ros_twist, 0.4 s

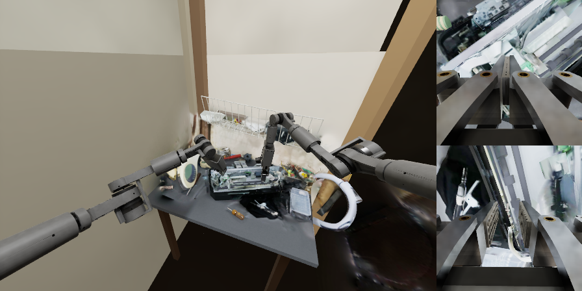R 666 -240 125, 0 0 -100, 97 -23 0, 24. L 693 -20 126, 41 -28 -87, -55 -83 1, 0. Base. Camera 53 -2 675, 87 1 -50, 0 -100 -1

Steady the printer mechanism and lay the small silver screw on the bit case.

right_twist: {linear: {x: -0.001, y: 0.000, z: -0.005}, angular: {x: 0.01, y: -0.02, z: 0.01}}
right_gripper: {position: 0.024}
left_twist: {linear: {x: 0.005, y: 0.006, z: 0.000}, angular: {x: 0.01, y: 0.00, z: 0.01}}
left_gripper: {position: 0.000}
cmd_vel: {linear: {x: 0.000, y: 0.000}, angular: {z: 0.000}}
